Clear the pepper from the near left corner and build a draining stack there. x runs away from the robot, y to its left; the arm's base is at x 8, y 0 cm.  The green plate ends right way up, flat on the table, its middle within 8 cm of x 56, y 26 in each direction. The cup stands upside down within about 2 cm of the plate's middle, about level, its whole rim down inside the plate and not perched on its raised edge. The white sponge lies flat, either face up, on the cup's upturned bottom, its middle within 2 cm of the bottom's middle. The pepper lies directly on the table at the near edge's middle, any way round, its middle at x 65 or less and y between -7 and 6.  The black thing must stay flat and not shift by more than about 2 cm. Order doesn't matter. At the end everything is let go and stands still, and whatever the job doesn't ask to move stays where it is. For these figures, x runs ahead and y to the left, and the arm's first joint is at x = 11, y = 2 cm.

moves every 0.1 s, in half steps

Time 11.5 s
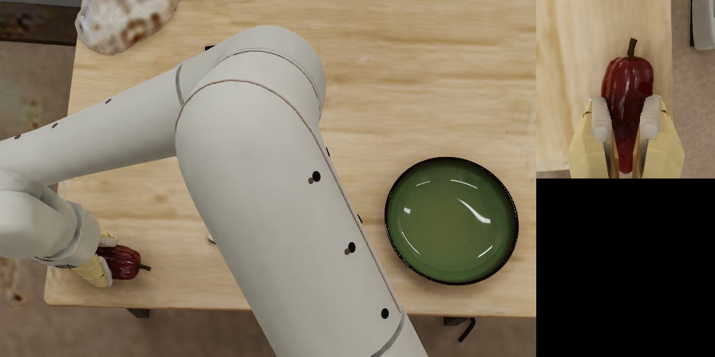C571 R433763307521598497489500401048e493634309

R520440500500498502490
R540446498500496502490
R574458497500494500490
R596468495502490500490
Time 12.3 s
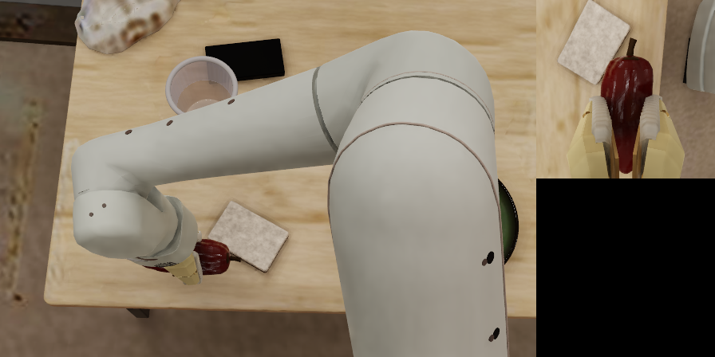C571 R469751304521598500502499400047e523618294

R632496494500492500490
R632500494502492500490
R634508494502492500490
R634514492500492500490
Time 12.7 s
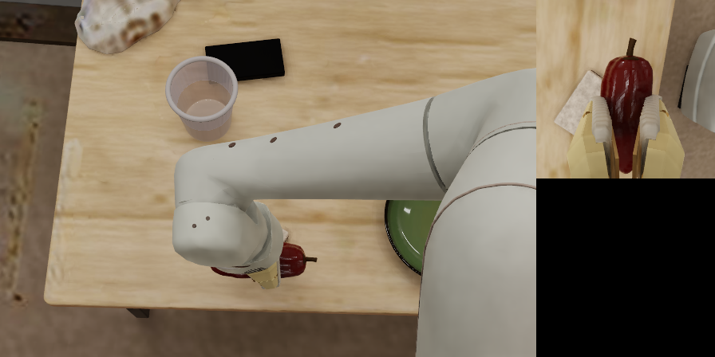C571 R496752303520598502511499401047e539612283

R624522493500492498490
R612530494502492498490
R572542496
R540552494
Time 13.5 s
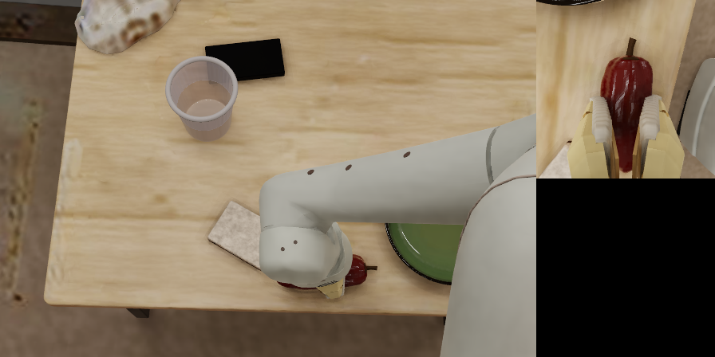C571 R516767302521598503515500401046e547617283

R500514498
R498506498
hold
hold
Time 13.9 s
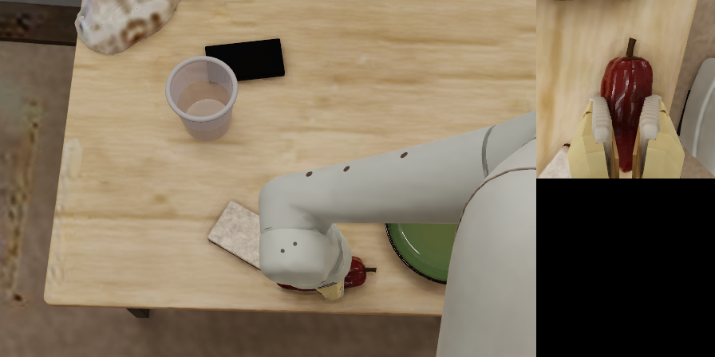C571 R515768302521598503515500401046e546618284

R500500500500498500521
R500500500500498500521
R494478501500500500517
R490456499
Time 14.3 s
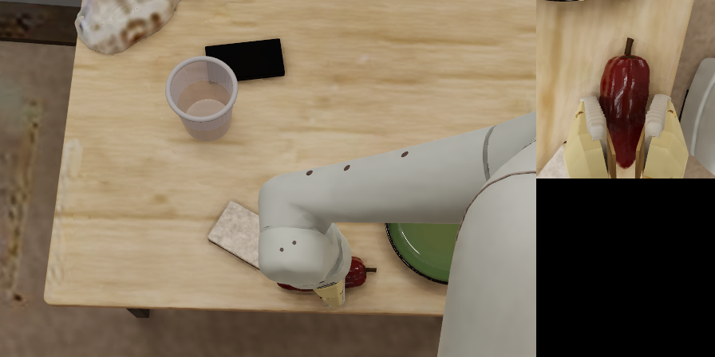C571 R515766301521598503515499401066e547616282

R494434501504500502500
R500424498508502501500
R539444492523514506493
R575468487535520511493
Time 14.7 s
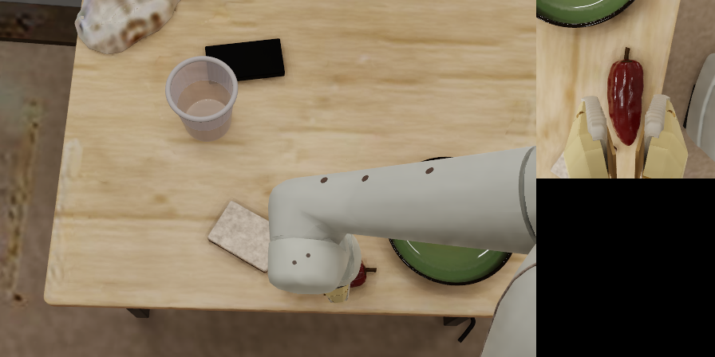C571 R518755300517598513509512401062e550606267

R618480475541526510489
R632482472543528512493
R632484468541528512492
R624486467541530512495
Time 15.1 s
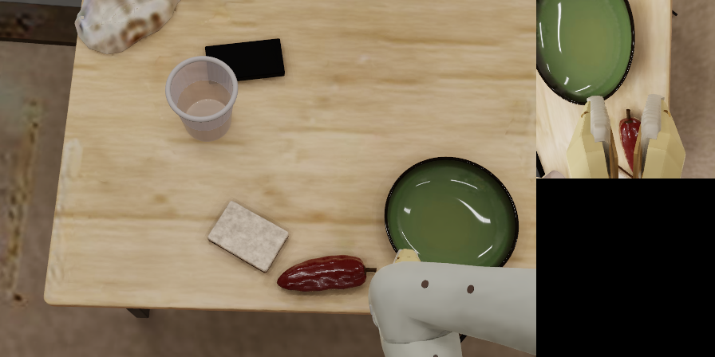C571 R543751297513590542488543411051e562601243

R590494472531522509495
R564500472519516506500
R529500487509510505500
R509502493
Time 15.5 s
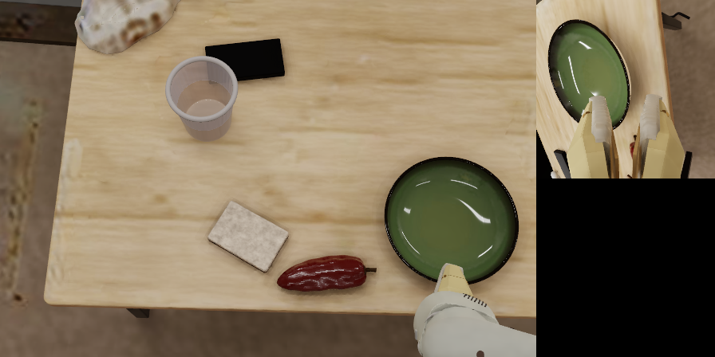C571 R554751293514585551478553418047e570604230

hold
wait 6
R503518512
R506536522
R508548525
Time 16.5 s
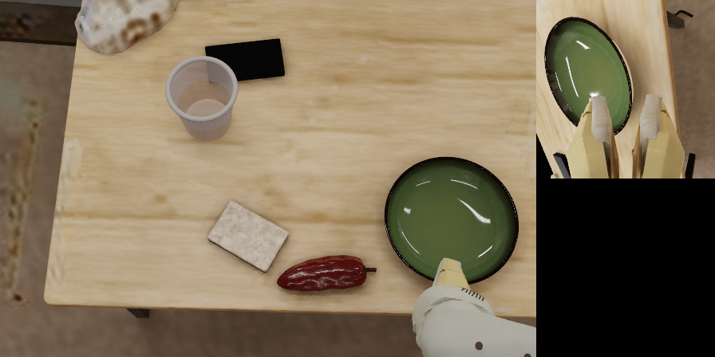C571 R554755297514585551477553418047e573608234

R508550525
R506542520
R503534516
R505518510500500498460
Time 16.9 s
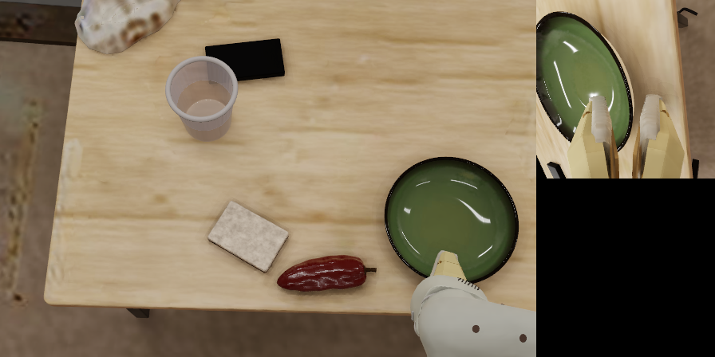C571 R555762301514585551477553418040e577615242

R502506502500498498460
R502500500500498500468
R502500500500500500487
R502500500500500498494
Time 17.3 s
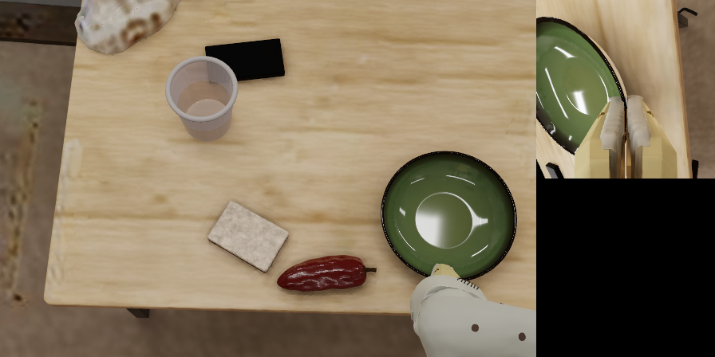C571 R556763301514585551477553418008e578616243

R502500500500500498494
R500500500500498500494
hold
hold
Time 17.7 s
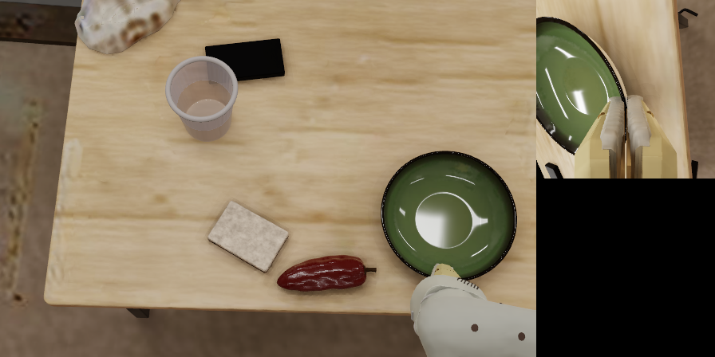C571 R555763301514585551478553418008e577615243

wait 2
R500486500
R500474500
R498456502
R496442502
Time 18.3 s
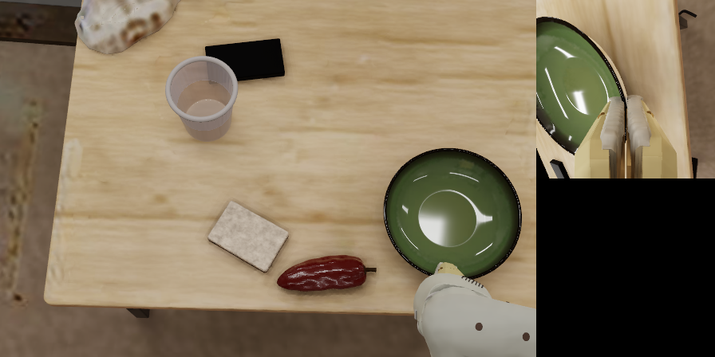C571 R556757300514585551477552418008e574610239

R480446506502490500494
R462456505502482500494
R430476504500472500494
R406488506500462500494
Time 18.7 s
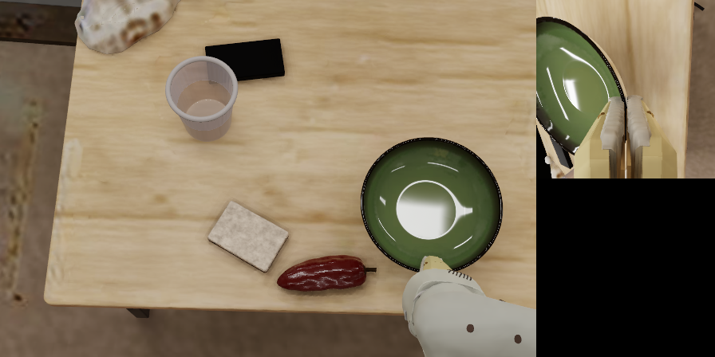C571 R546750301506585552490553416008e567602237

R382498505500452500494
R370502504500448500494
R362504504500448500494
R362502504500450500494
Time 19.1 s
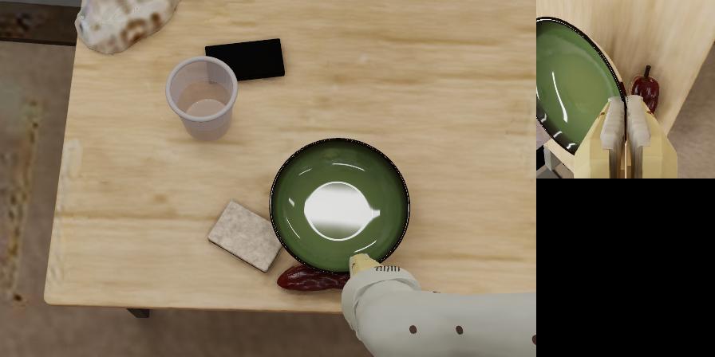C571 R521750302488585551520553418007e561602247

R362502502500452502494
R362502502500454502494
R361504498500452500494
R359506499498450500494
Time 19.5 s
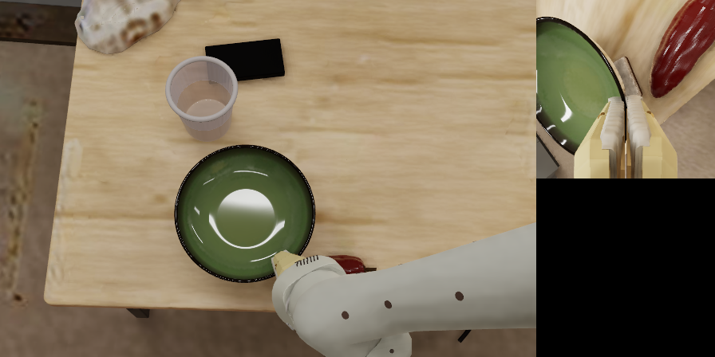C571 R494750302471585545547553430007e551604261

R357506499498448502494
R361504500500448502494
R379510499500452500494
R394516500498456500494
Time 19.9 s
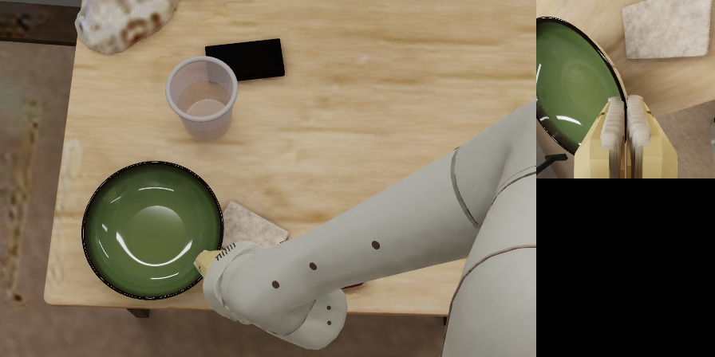C571 R468752302457585532569553451007e539606276

R432534500498472500494
R466546499500488500494
R489548495
R496540496
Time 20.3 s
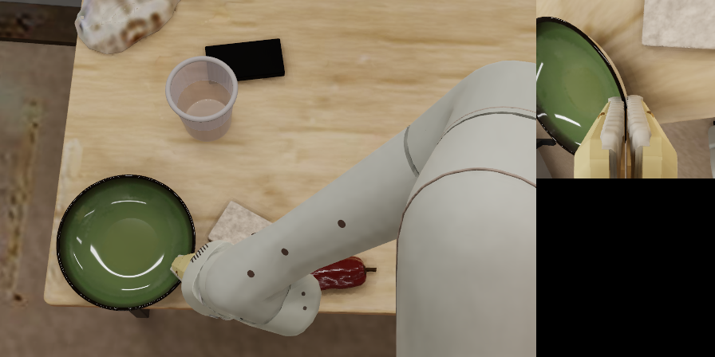C571 R461760302454585528573553458007e533613287

R498532498
R500528498
R500516500
R500506500
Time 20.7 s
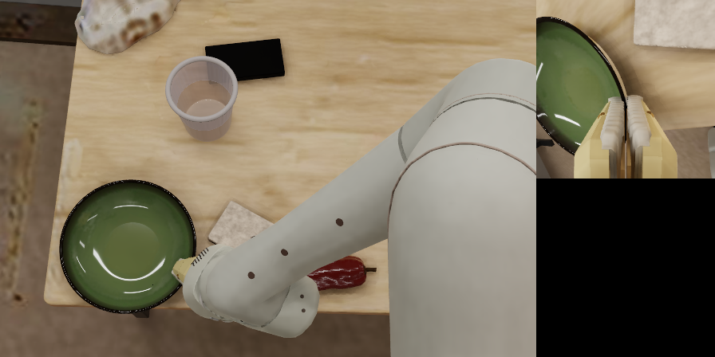C571 R461764302454585527573553458007e533618291

hold
hold
hold
R500500500498500500536
R500500500498500500536
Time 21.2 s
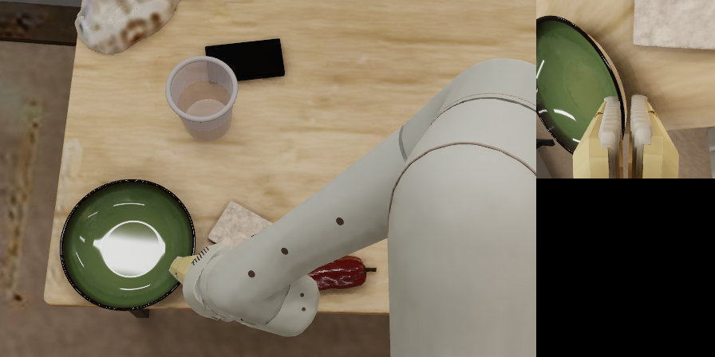C571 R461764302454585527573553457026e533617290

R509482493500500500526
R519464488500500500507
R523446490504498500500
R524438494508496499500
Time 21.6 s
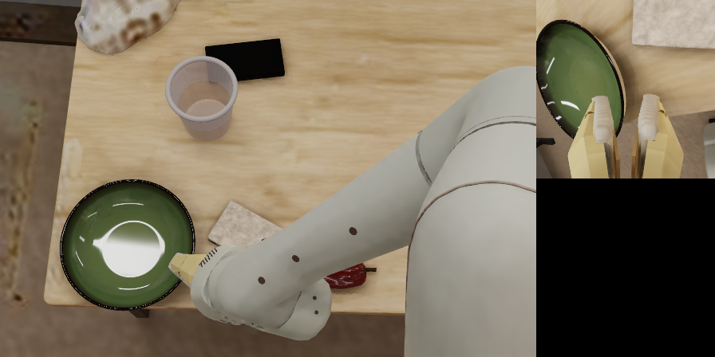C571 R465756300454585528574553458042e534611284

R501448530528488493516
R478460562547480488516
R461470582559470483526
R463476600566466480519
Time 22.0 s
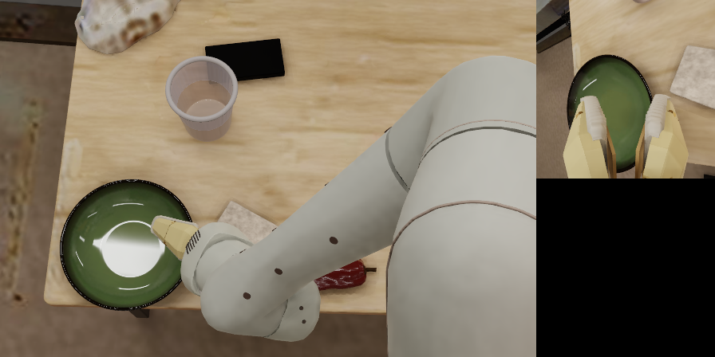C571 R462748316456574552583555492069e528608284

R487482606568466480525
R510484606568466480517
R541486601568468478522
R557488595568470478515
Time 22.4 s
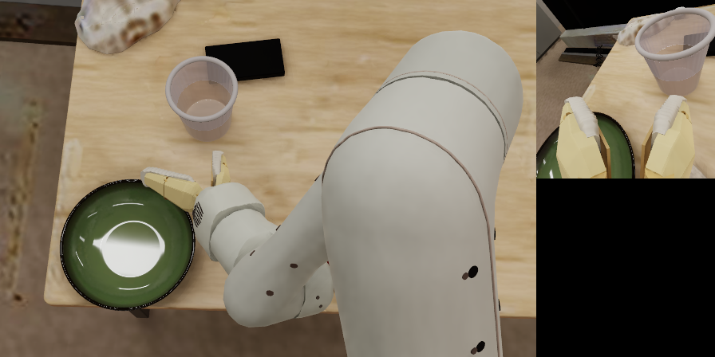C571 R464741339448545573585533540099e522617296

R577494579564474478515
R590498566558476481509
R579502547541484486508
R561506533527492490505
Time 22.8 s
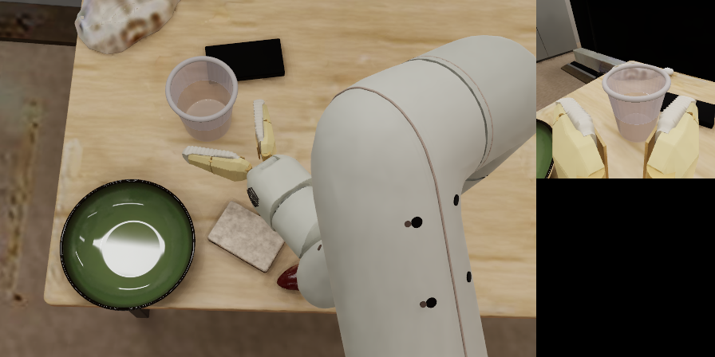C571 R478739351439522576579504562113e525628304

R528504516514496495500
R515506507
hold
hold
R493520511
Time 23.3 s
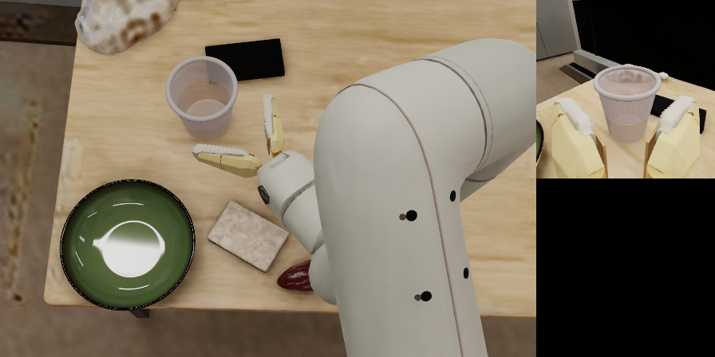C571 R480740353439520577578501562114e526632306

R486542521
R475568530
R469582537
R473572531
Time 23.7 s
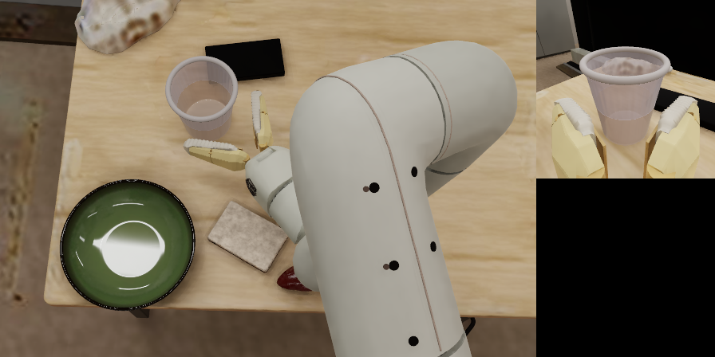C571 R475752360439520577579501562114e522643312

R480554522
R482532522
R482522520
R489512511500498498460
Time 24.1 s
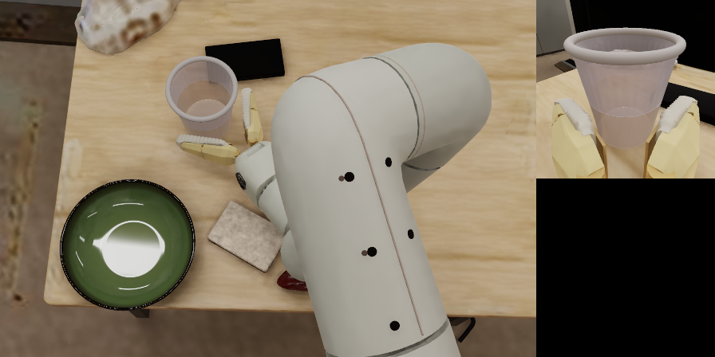C571 R472758364439520577578500562107e519649315

R496506502500498498460
R498502500500500498460
R498502500500500498460
R498502500498500500460
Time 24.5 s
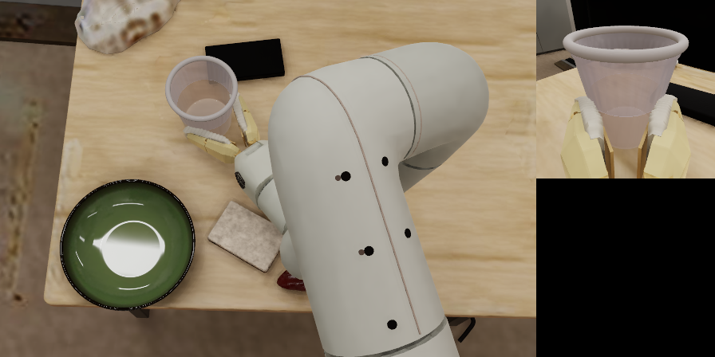C571 R472758364439520577578500562077e518649315

R498502500498500500460
R498502498500500500460
hold
hold
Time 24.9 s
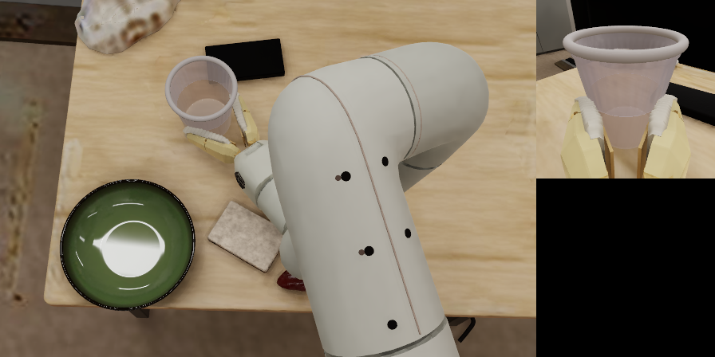C571 R471758364439520577578500562077e518649315

R500490500
R500476500
R500450500
R498432502
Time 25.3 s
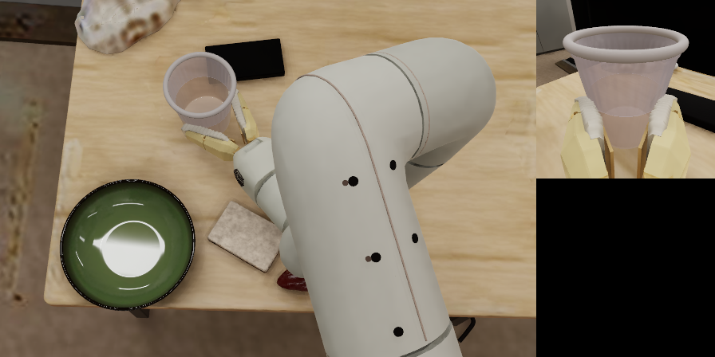C571 R471753364439522576578500562077e519642312

R490418501488500503490
R482412496476502506490
R461418493463504511490
R449440487447504515490
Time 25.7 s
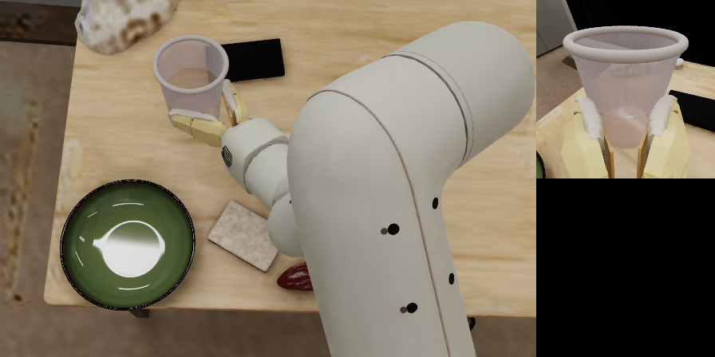C571 R467741362440538570580520557077e521622301

R442450485443504515490
R445460487441504515490
R446464485441504515490
R452468484443506515490
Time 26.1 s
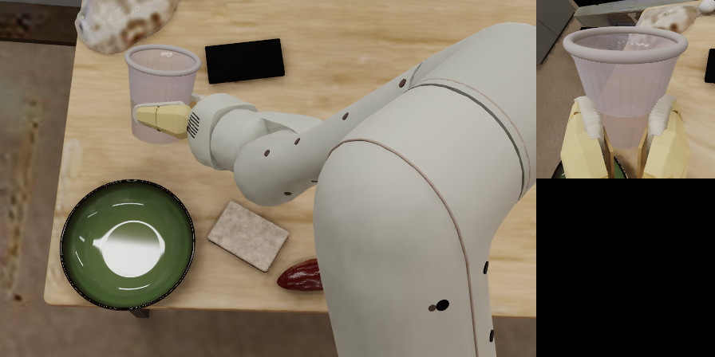C571 R456737356437561548577552536077e526609289

R458472480441508515490
R464476477439508516490
R472482474439508518490
R475486472439510518490
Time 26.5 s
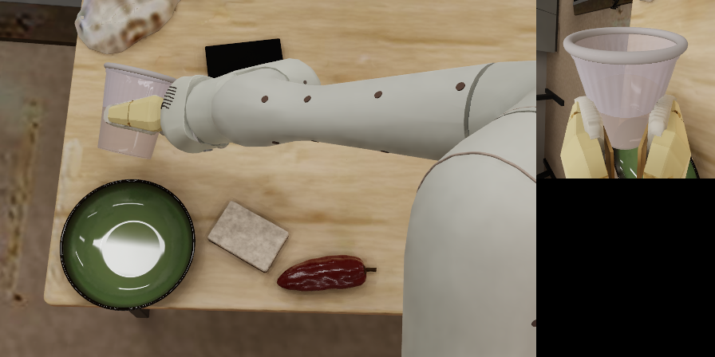C571 R447733348431570519572569504077e540616287

R477490468437510518490
R475492464437508516490
R478496462435508516490
R478496460437506516490
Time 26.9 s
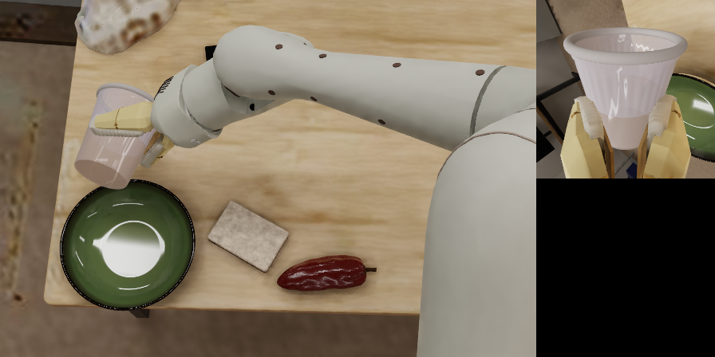C571 R442731339424564489563569465077e545627292

R484500457437508516490
R486502457437508514490
R494504454435506514490
R496506454435506514490
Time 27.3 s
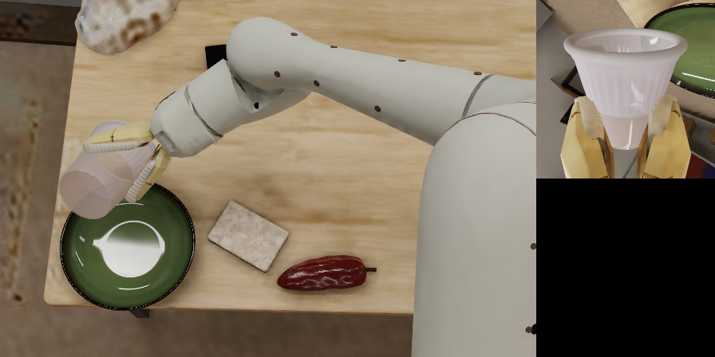C571 R439731328417544465555550433077e547640299

R504510453435508514490
R508510451437508514490
R510512451437508514490
R510512451435506516490
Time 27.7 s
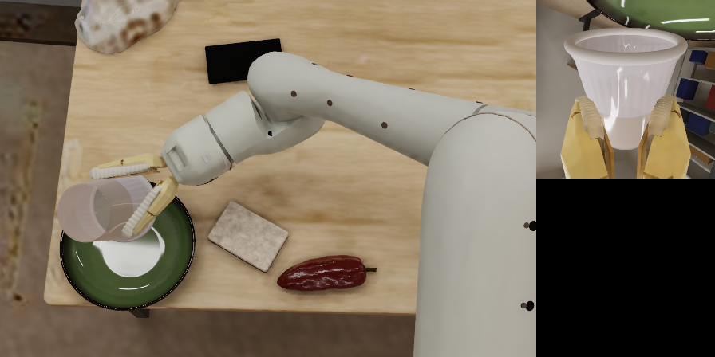C571 R440731317412515455547517414077e551655303

R511512461449504513490
R507512471463504507490
R505504486480504504490
R502504496
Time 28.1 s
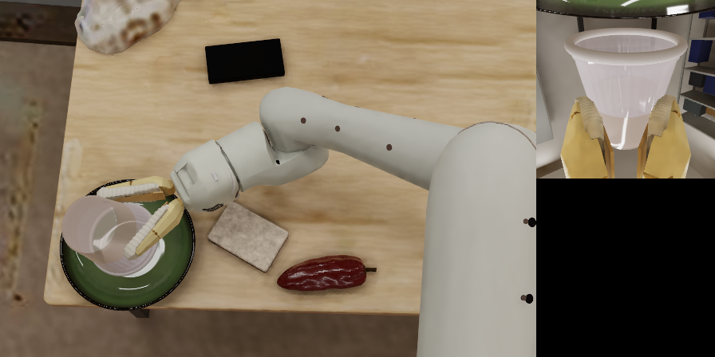C571 R441733312411500455545500411077e554665303

hold
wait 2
R500512502
R500522502
R502540502
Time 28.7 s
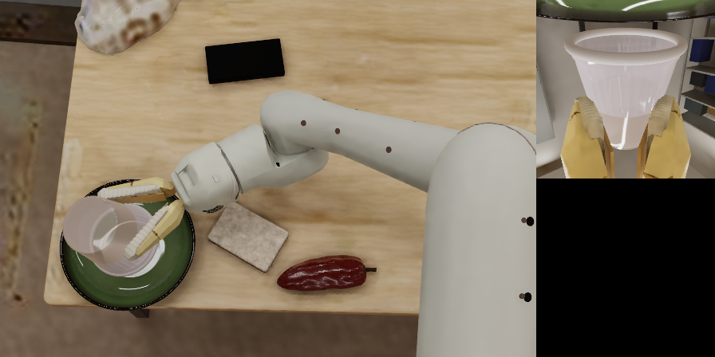C571 R441735313410499456544500410076e554667304

R502554500
R502546498
R502532498
R502526500
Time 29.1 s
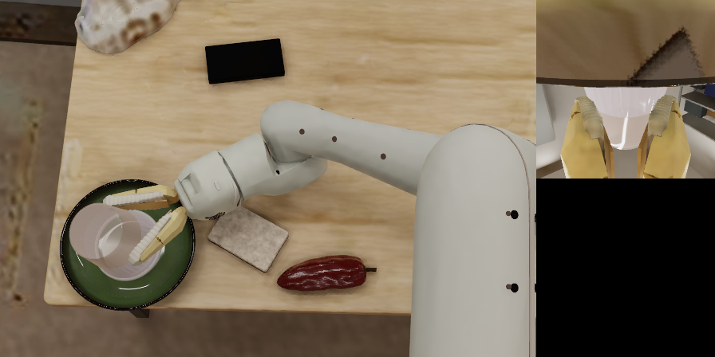C571 R441743312410500456544500410076e553673305

R502526500
R502516500
R502506500
R502504500
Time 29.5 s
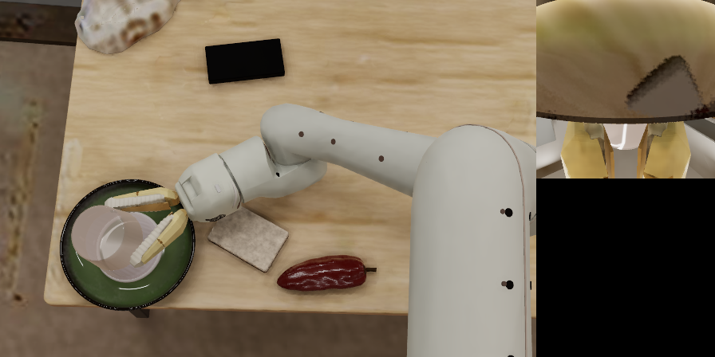C571 R441745312410499456544500410076e552675306

R502504500
hold
R502504500502500498527
R502502500502500498527
R515492509500500500522
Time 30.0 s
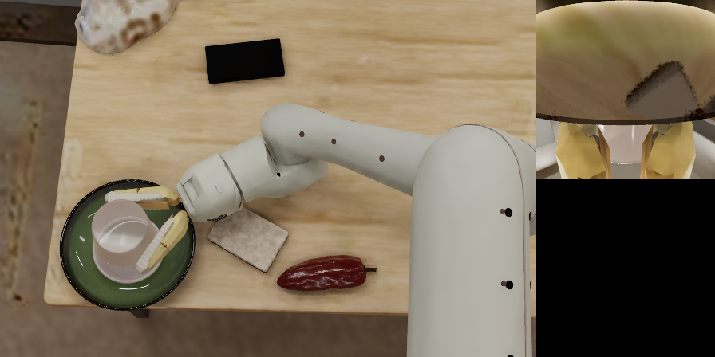C571 R442746312410500455545500410099e553674306

R530484517500500500505
R547456526
R553430527502500500500
R555416505520480500500
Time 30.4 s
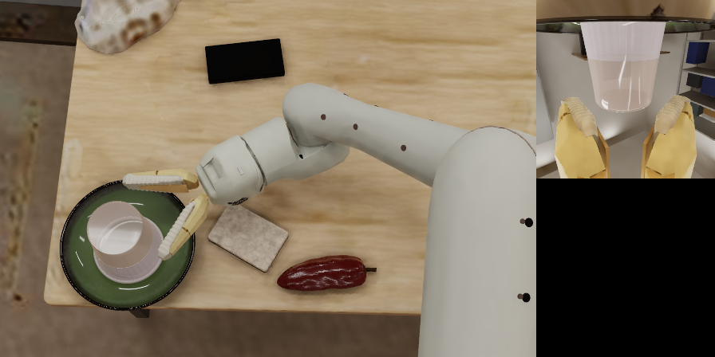C571 R451736315412501452548502412102e555666303

R553416481538462499500
R537428469550450497500
R530444459554444499500
R527462463554442499500
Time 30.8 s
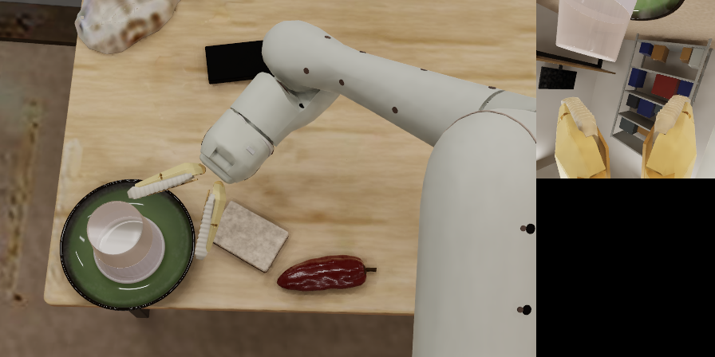C571 R460724308436524427576528442102e549648301

R529476469552442497500
R532492479552442497500
R533504487554444497500
R534516495554444497500
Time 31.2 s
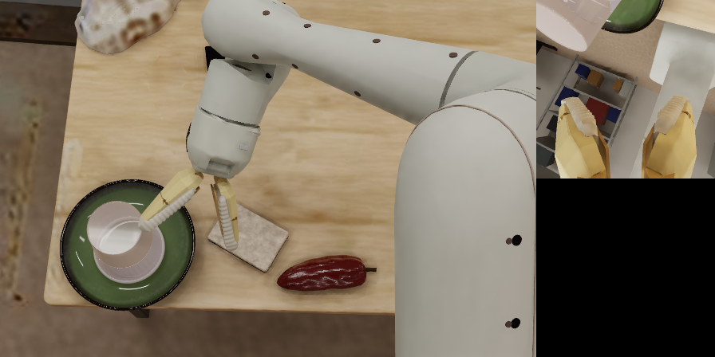C571 R469726304470556423592540493102e540633299

R534522499552442499500
R533534509552440499500e458434478
R532544517552442499500e460436476
R533558529554442497500
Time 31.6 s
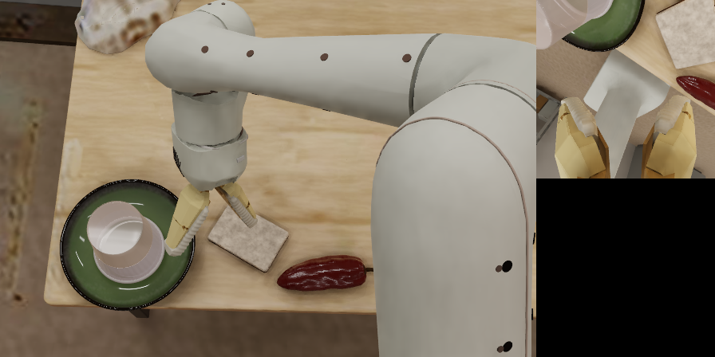C571 R477735308500584445583530547102e533621295

R533570535552442497500
R526572538548446498500
R524574540546448498500
R516556527532460499500
